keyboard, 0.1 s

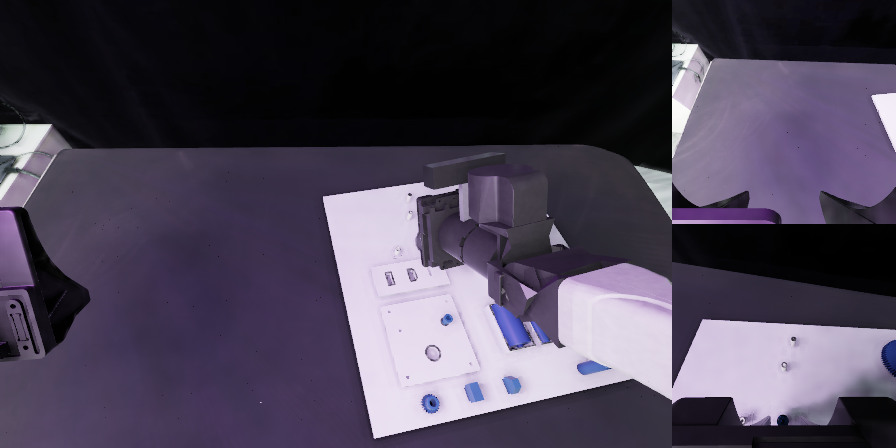R 153 453 263, -19 64 74, 97 0 25, 28. L -258 277 97, -8 68 73, 100 2 9, 73. Camera 491, 1 84 55, 100 -1 0

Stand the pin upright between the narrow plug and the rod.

R> f2 x1
